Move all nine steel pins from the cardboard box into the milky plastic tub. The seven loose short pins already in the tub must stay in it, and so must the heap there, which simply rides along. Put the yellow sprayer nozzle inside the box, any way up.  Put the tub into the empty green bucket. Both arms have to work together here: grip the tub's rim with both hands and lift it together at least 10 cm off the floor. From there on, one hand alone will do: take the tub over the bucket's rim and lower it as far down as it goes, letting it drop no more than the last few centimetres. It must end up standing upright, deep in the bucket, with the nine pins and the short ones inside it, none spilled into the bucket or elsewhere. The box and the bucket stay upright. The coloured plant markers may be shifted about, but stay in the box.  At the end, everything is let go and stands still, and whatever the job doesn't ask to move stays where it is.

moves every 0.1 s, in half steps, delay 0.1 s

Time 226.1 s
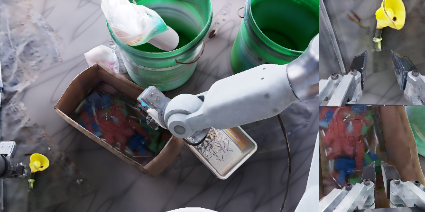C571 R495762336472591532561491579010e586636318 L397776288500600500600500503033e374619257

R449542534503500503500
R467528527
R471528526504502501500
R460534532506502501500
R447540533
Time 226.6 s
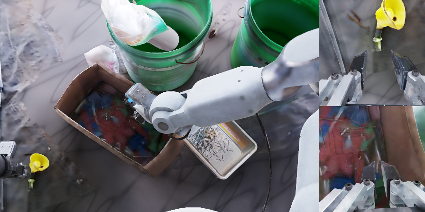C571 R485770343471589535561490578010e577644319 L397776288500600500600500503033e374619257

R470528526504502501500
R469526528
R460536532504502501500
R451538534506500501500e456546488
R471528526e474538486
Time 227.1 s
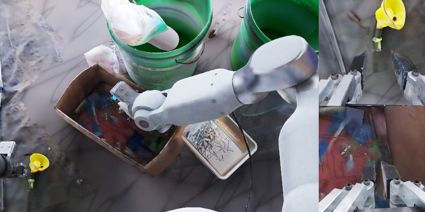C571 R473778350469587538562488578010e565652319 L397776288500600500600500503033e374619257

R479526520
R475522521502502500500
R477518519
R482516514502502500500
R487514513504500501500e491522488
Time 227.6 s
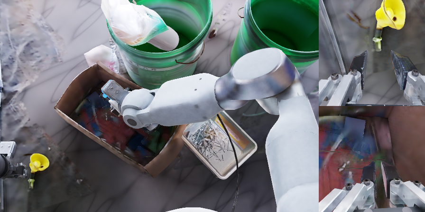C571 R466784354469586540562487577010e558659316 L397776288500600500600500503033e374619257

R490512510e496522489
R495512505
R492508508
R490506508
R492508506
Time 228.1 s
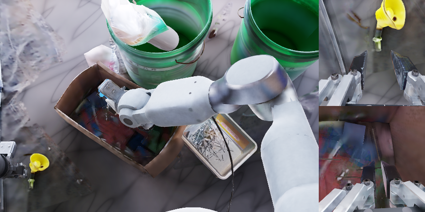C571 R463786356468586541562486577010e555662315 L397776288500600500600500503033e374619257

R493508505502502500500e498516489
R499506504e504514491
R502504498
R503500503
R503500503
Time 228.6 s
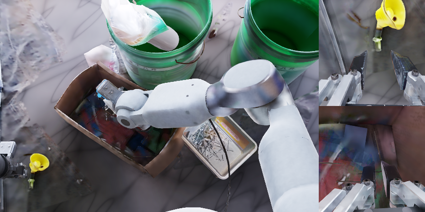C571 R462787357468585542563486577010e554664313 L397776288500600500600500503033e374619257

R503500503
R503500503
R503500503
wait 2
R488508516
R478512526
R474512525
R485508513
R492514508e493520486
R491518504e492524482
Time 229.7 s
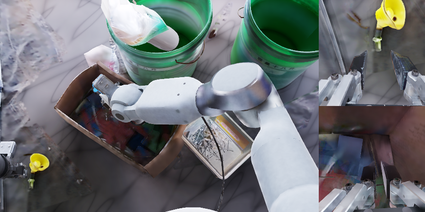C571 R458789362469585542563485576010e549666312 L397776288500600500600500503033e374619257

R490518500
R491514502
R491508502
R494510501
R492512498
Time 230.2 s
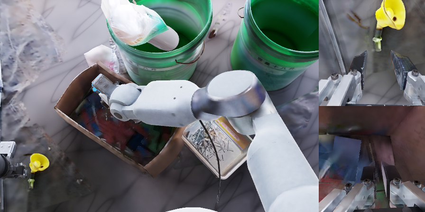C571 R457793364469585542563485576010e546669309 L397776288500600500600500503033e374619257

R492514498e493518484
R494512499e497518485
R495510497
R497510497
R497508497
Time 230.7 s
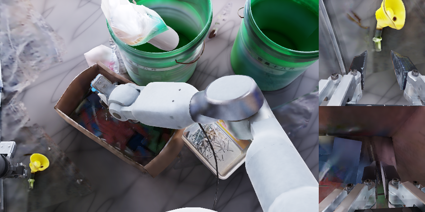C571 R457794364469585542563485576008e546671308 L397776288500600500600500503033e374619257

R497508497
R497508497
R497508497
R497508497
R497508497
R497508497
R497508497
R497508497
R497508497
R497508497
R497510497498502502491
R497510497498502502491
R500508500
R502506498
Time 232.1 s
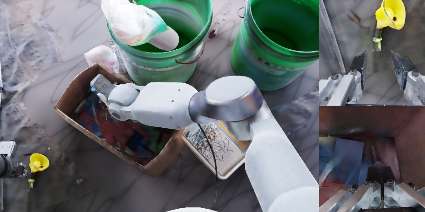C571 R456794364469585542563486576000e547671308 L397776288500600500600500503033e374619257

R534478477497500497500
R560448450495500497500
R570430444492500498500
R560426436490498498500
R558424435492496498500e599464506
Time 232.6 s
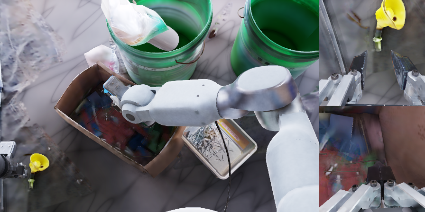C571 R470785357473588539564486575000e563666311 L397776288500600500600500503033e374619257

R561426438492498498500e594460501
R563428438492500498500
R563426440492498498500
R536456461494498499500
R505482485e511482505
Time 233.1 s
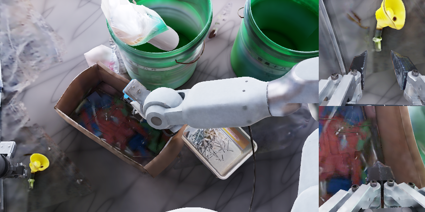C571 R487769343476591534563488576000e584657311 L397776288500600500600500503033e374619257

R493496494
R497498497
R495500493
R495500493
R495500495
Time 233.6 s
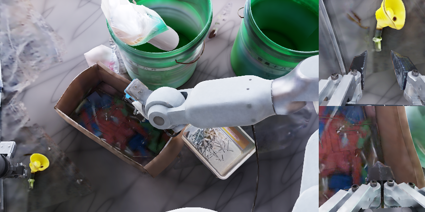C571 R488767343476591533563489577000e585655312 L397776288500600500600500503033e374619257

R497500497
hold
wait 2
R478516514503500505514
R455532527506498508510
R462536524507498506507
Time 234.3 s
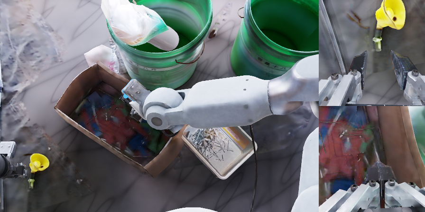C571 R484769344473590534563489577005e583656312 L397776288500600500600500503033e374619257

R465538527507500504500
R460542530507500506500e450520505
R463536527507500506500e454516504
R468536532508500502500
R462536530507500504500
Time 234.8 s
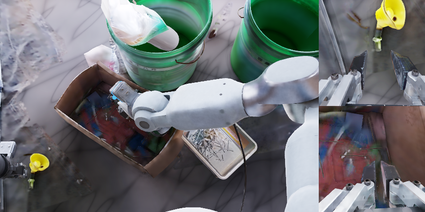C571 R472777350468586540563488577009e572661313 L397776288500600500600500503033e374619257

R464536525507500506500
R488524516
R491520514
R484518517503500503500
R480518514e483522486
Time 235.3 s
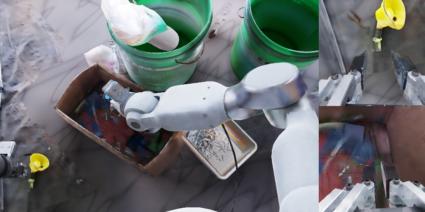C571 R465783355465583543563487576009e564666311 L397776288500600500600500503033e374619257

R491518510502500500500
R490514508
R490510510502500500500
R492508508503500503500
R494508509
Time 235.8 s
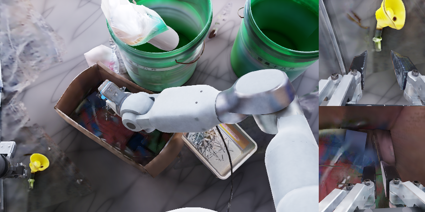C571 R461785358463581545563487576009e560669310 L397776288500600500600500503033e374619257

R495512505
R495508505
R499506504
R502504502e504510493
Re504510493
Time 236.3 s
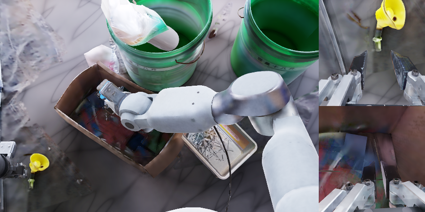C571 R459787359463581545563487576009e558670309 L397776288500600500600500503033e374619257

R502504498
R505502503
R505502503
R503502503
R504502501
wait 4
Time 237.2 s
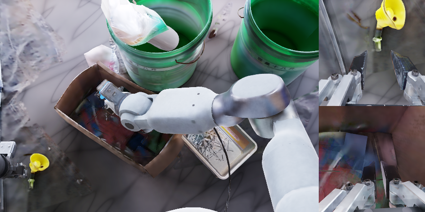C571 R459787359463581545563486576009e558671308 L397776288500600500600500503033e374619257

hold
R487506511
R479512522
R474510523
R482512516
R487516513
R490516510e483518484
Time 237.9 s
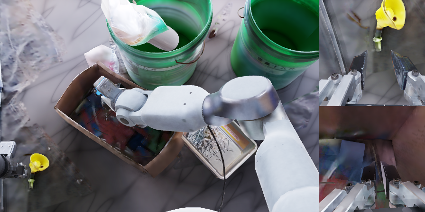C571 R456790363463581545563487576009e553672307 L397776288500600500600500503033e374619257

R490512506e487518485
R492510500
R489508502
R489508504
R491510504
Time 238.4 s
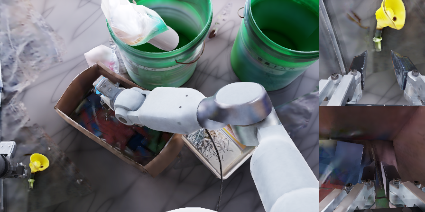C571 R455793364463581545563486576009e550675305 L397776288500600500600500503033e374619257

R491508502
R494506501
R495502497e494508492
R500500500
R500500500
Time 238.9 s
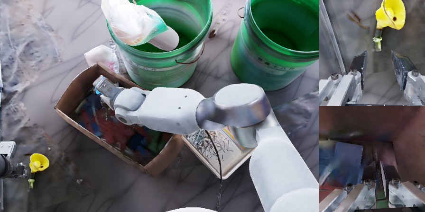C571 R455794365463581546563486576008e549676304 L397776288500600500600500503033e374619257

hold
hold
hold
R498500502
R498502502
hold
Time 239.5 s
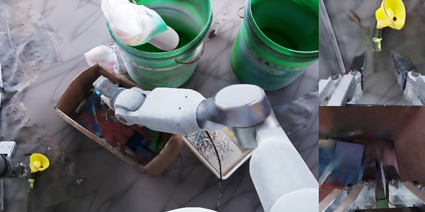C571 R455794365463581545563487576008e550676304 L397776288500600500600500503033e374619257

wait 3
R498502500
R498504500
R498504500
R498504502
R498504502
R498504502
R498504502
R498504502
R498504502
R498504502
R498504502
R498504502
R498504502
R498504502
R498504502
R498504502502500500492
R498506502502500500492
R500504500
R500500500
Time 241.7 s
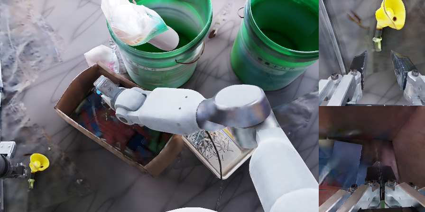C571 R456794365463581546563486576001e550676304 L397776288500600500600500503033e374619257

R500500500
hold
hold
hold
hold
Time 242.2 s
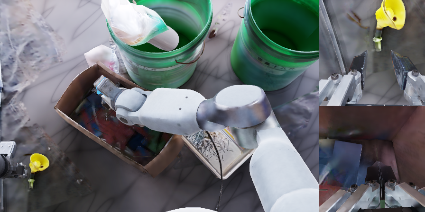C571 R456794365462581546563486576001e552676304 L397776288500600500600500503033e374619257

R534474475497500497499
R568448452493500494499
R577432442491500496499
R562426436490500498499
R564426435490498498499
R568428435491498496499
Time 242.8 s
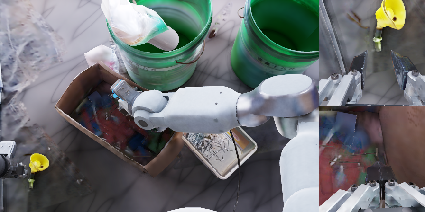C571 R474782353468586541563487576001e574669307 L397776288500600500600500503033e374619257

R571428438493500496499
R567428437493500496499
R571430438491500496499
R569428440491498496499
R573430441493500496499
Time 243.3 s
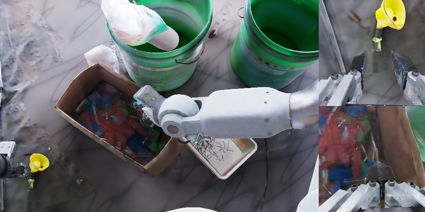C571 R495765338473590534563490577001e596657304 L397776288500600500600500503033e374619257

R575432441493500496499e569430483
R567450448491500494499e553430492
R560464462491498494499
R557474464491500494499
R542484477495502495499
